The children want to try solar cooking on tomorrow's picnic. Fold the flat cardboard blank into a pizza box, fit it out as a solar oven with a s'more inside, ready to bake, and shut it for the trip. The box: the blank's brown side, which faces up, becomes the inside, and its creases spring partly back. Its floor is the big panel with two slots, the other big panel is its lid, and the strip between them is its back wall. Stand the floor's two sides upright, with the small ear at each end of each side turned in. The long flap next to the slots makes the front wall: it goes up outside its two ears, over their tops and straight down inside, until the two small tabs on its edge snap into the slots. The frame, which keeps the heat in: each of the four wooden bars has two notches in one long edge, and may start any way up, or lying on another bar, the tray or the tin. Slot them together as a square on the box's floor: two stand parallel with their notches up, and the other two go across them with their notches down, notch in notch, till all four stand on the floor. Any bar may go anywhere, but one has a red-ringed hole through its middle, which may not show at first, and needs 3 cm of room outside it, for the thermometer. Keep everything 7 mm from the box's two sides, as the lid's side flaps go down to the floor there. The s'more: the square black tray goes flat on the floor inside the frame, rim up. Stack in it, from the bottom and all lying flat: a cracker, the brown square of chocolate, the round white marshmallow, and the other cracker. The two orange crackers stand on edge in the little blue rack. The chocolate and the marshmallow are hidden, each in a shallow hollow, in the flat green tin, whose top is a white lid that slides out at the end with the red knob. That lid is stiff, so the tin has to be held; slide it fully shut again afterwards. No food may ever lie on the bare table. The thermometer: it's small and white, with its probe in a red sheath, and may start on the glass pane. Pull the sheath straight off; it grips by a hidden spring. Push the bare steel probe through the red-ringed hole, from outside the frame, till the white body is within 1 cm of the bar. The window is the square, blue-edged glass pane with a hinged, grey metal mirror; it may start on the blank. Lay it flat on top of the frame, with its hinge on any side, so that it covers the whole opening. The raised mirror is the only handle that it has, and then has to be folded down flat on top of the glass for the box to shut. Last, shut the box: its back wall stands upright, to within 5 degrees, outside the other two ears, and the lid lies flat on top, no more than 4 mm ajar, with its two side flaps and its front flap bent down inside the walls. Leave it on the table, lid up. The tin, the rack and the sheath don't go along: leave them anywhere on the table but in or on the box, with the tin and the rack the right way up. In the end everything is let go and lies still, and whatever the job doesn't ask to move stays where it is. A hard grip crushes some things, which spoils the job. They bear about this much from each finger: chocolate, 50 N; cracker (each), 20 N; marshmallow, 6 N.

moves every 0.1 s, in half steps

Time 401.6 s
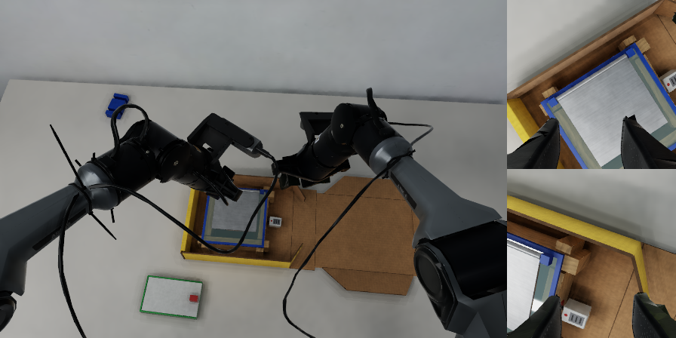C563 R516685338466594504592533520040 L483669334527592527580494440035

R539490511490532499505 L581512483506534506500
R537490512492530499500 L575512483504532506500
R537490512490532499500 L577514479504534506505
R537490510490532499500 L579514477506534506505
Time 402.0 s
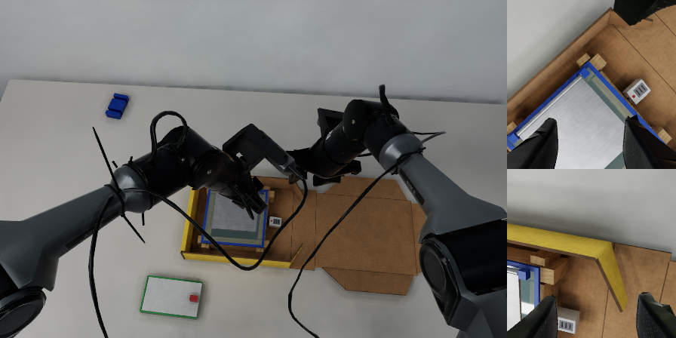C563 R522686340467594504594533500044 L497671331530592525566499425039

R537490510490530501500 L574514473506532506500
R537490510490530501500 L576516469506532506500
R539490509490532499500 L578516467506534504500
R537490508490530499500 L574516467506532504500
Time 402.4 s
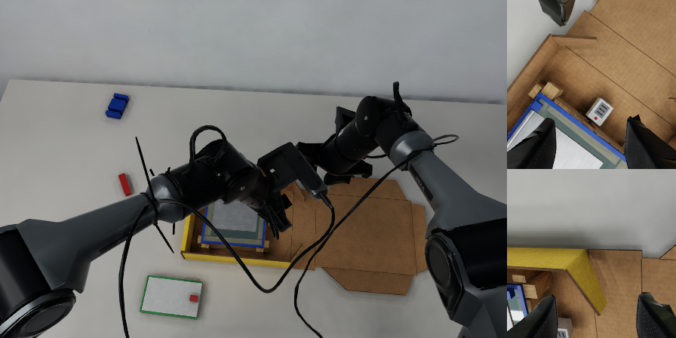C563 R527686342468595505593532481044 L509674325532592523552503414040

R537490508490532499500 L576518463506532504505
R539490507490532499500 L577518459506532504505
R537490508492532501500 L575518457506534504500
R537490508492532501500 L573520453506534504500
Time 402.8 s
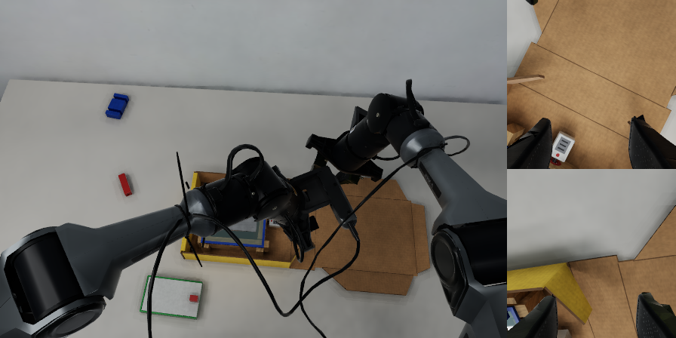C563 R533686343469595506588531463044 L522677318534592520535507407044

R538490505490532501500 L571522449506534504500
R538490503490532499500 L571522447506532504500
R538492503490532499500 L568522443508532503500
R536490504490532499500 L566524440508532503500
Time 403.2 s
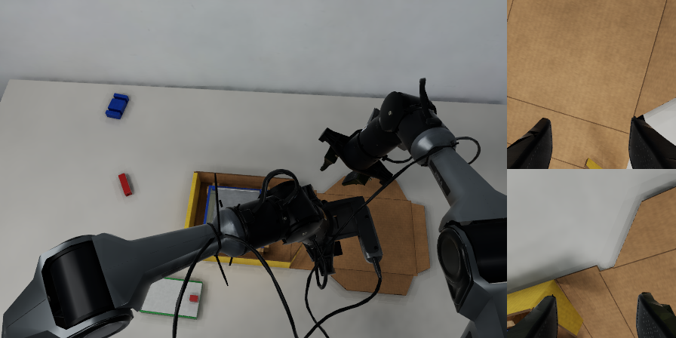C563 R537687344470595506581529449044 L532680311536592517520510403044

R538490503490532501500 L566524438508534503500
R538490503490532501500 L564524436508534501506
R538490503490532501500 L562524436508532501506
R536490504490532499500 L562524434508532501500
